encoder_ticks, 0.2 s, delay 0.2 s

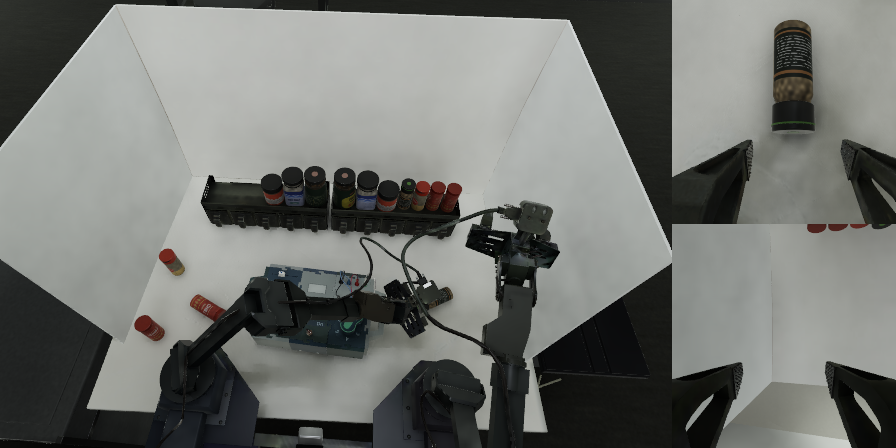R joints -10 -56 41 -10 32 8, 273 -370 462, 92 -24 -31, 25 97 0, 66. L joints -71 41 -1 41 18 -42, 231 -251 67, 37 -50 -79, -88 -45 -13, 66. Camera -161 -48 1096, 54 3 -84, 5 -100 0
1930,1415,2513,1929,2411,2144,66,1239,2509,2039,2513,2248,1575,66

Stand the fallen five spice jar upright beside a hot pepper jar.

1930,1415,2513,1929,2411,2144,67,1251,2604,1932,2473,2250,1625,67
